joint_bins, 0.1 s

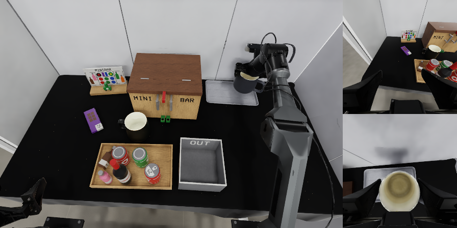R joints -5 142 -145 -2 68 2, 599 -367 115, 50 -5 -86, -11 -99 -1, 88. L joints 1 0 -29 2 64 -5, 109 319 198, 84 7 -53, 10 -99 2, 99. Camera 21 -49 638, 57 1 -82, 2 -100 0

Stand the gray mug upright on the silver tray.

128 130 125 128 129 128 201 128 128 128 128 128 128 255
